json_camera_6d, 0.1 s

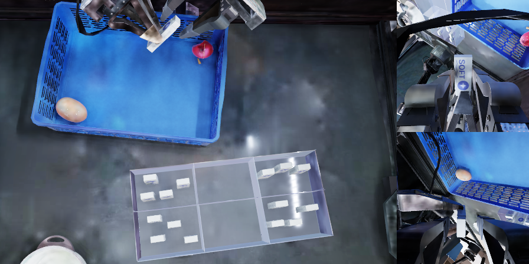R -32 -160 560, -72 45 53, 69 53 49, 31. L -61 -146 564, 69 53 49, -4 -64 76, 20. Camera 729, 4 -24 -97
{"right": {"position": [-0.032, -0.160, 0.560], "rotation": [0.063, -0.721, 0.690, 0.690, 0.531, 0.491], "gripper": 0.031}, "left": {"position": [-0.061, -0.146, 0.564], "rotation": [-0.722, 0.546, 0.425, -0.038, -0.645, 0.763], "gripper": 0.020}}

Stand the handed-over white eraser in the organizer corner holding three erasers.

{"right": {"position": [-0.031, -0.161, 0.560], "rotation": [0.068, -0.726, 0.685, 0.687, 0.532, 0.495], "gripper": 0.000}, "left": {"position": [-0.061, -0.146, 0.564], "rotation": [-0.722, 0.546, 0.426, -0.038, -0.646, 0.762], "gripper": 0.000}}
